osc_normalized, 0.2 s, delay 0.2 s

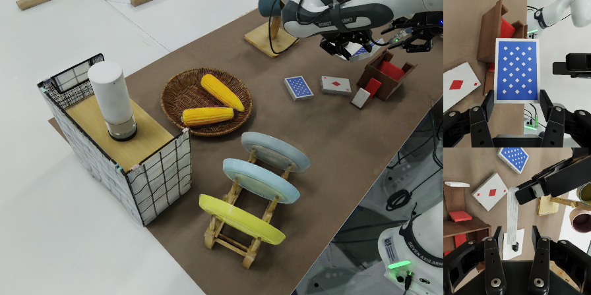R 395 50 222, 63 1 -78, 78 5 63, 45. L 441 98 170, -67 -48 -57, -63 -3 78, 66. Camera 246 960 732, 35 -45 -82, -72 -69 7

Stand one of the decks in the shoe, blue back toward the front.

[-0.002, 0.002, -0.001, 0.001, -0.008, -0.005, -0.02, -0.001, -0.003, 0.002, 0.000, 0.000, 0.000, 0.42]
